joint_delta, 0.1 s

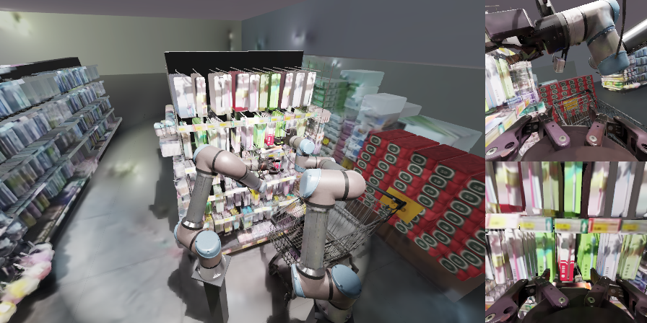R joints 99 -67 86 -186 -65 174, 744 68 1277, 80 56 -22, 57 -82 1, 88. L joints 71 -61 109 -220 -137 -160, 606 29 1128, 41 -91 -10, -90 -38 -22, 80. Camera -466 0 1823, 81 23 -54, 27 -96 0

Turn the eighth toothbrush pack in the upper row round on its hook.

done
